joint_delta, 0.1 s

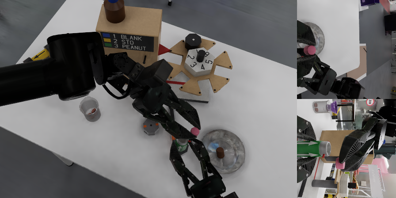R joints -4 -37 51 -94 -24 -25 4, 398 17 103, 64 77 -1, 77 -64 1, 32. L joints -51 50 -64 -105 39 19 -47, 413 -7 173, -4 -86 -51, -100 5 0, 21. Camera 158 -4 826, 39 19 -90, 43 -90 0

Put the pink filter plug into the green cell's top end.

R500500500500500500500487 L506512498509494468474487
